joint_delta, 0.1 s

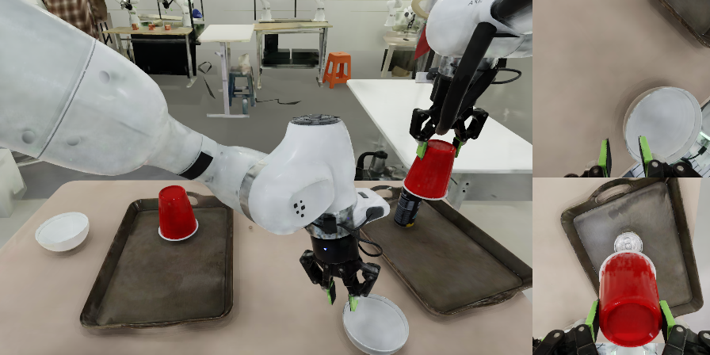R joints 16 -7 -15 -113 -3 107 3, 528 -406 243, 0 0 -100, 1 -100 0, 68. L joints -52 18 -11 -111 -12 136 -22, 283 -175 74, -12 -21 -97, -49 -84 24, 33. Camera -90 -35 576, 84 0 -54, 0 -100 1

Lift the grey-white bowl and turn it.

R497568494553521513485499 L493519501506508510492497
